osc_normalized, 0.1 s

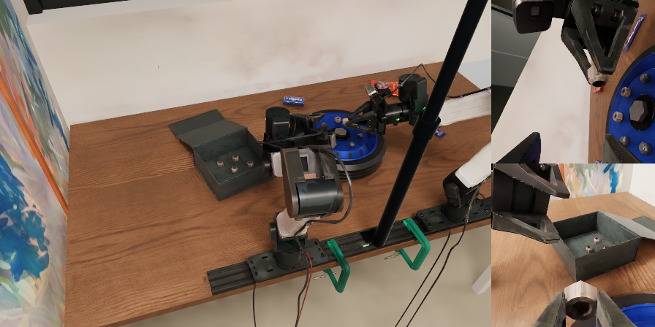R 268 -27 212, 21 96 -17, 97 -22 -4, 20. L 261 65 233, 38 -93 -6, -34 -8 -94, 39. Camera -487 511 912, 68 -21 -70, -29 -96 0

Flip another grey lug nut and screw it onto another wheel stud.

[0.058, -0.092, -0.055, -0.281, -0.071, -0.061, 0.72, 0.037, 0.067, -0.034, -0.101, 0.276, 0.143, 0.19]
